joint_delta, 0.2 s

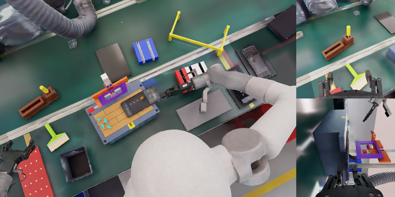R joints 38 67 -78 -82 -70 -47 -59, 337 -152 84, 8 99 -7, 0 7 100, 23. L joints 25 44 -55 -119 -20 57 -66, 355 422 215, 75 -31 -58, -37 -93 0, 70. Camera 90 43 1037, 26 -12 -96, -42 -91 0

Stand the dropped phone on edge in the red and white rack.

R500500500500500500500501
